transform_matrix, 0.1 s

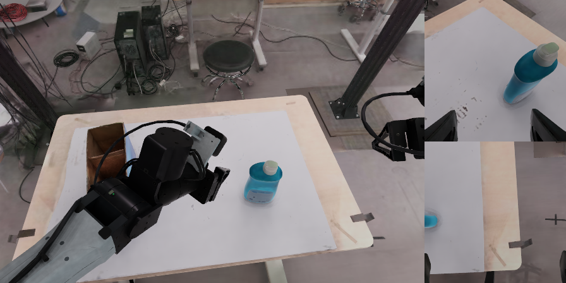R 273 -359 319, 48 0 -88, -3 -100 -1, 98. L 306 4 245, 52 -61 -60, -71 -70 10, 59. Camera 49 38 709, 57 -7 -82, -12 -99 0
right matrix: 0.878 -0.027 0.477 0.273 -0.030 -1.000 -0.002 -0.359 0.477 -0.013 -0.879 0.319; gripper: 0.098
left matrix: 0.475 -0.710 0.521 0.306 -0.372 -0.698 -0.612 0.004 0.797 0.097 -0.596 0.245; gripper: 0.059

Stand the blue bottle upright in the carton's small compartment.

left matrix: 0.295 -0.855 0.427 0.298 -0.450 -0.519 -0.727 -0.063 0.843 0.023 -0.538 0.228; gripper: 0.063
